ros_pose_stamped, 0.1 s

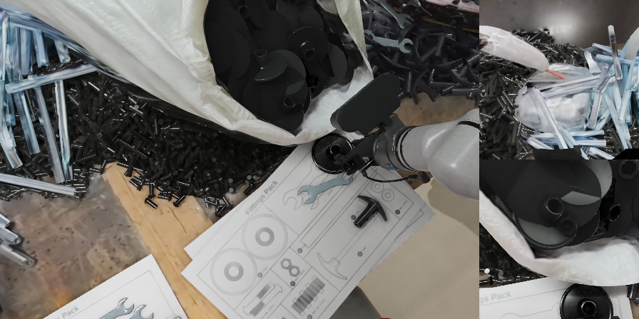R 285 -270 69, 34 3 -94, 10 -100 0, 33. L 529 317 183, 80 -23 -56, -28 -96 0, 62. Camera 176 28 931, 23 -16 -96, -57 -82 0
right_pose: {position: {x: 0.2846, y: -0.2697, z: 0.0689}, orientation: {x: -0.984, y: -0.048, z: -0.171, w: 0.006}}
right_gripper: {position: 0.0332}
left_pose: {position: {x: 0.5295, y: 0.3167, z: 0.1828}, orientation: {x: 0.874, y: -0.124, z: 0.465, w: 0.066}}
left_gripper: {position: 0.0620}

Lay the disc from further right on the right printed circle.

right_pose: {position: {x: 0.2944, y: -0.2641, z: 0.0623}, orientation: {x: -0.983, y: -0.049, z: -0.176, w: 0.010}}
right_gripper: {position: 0.0340}
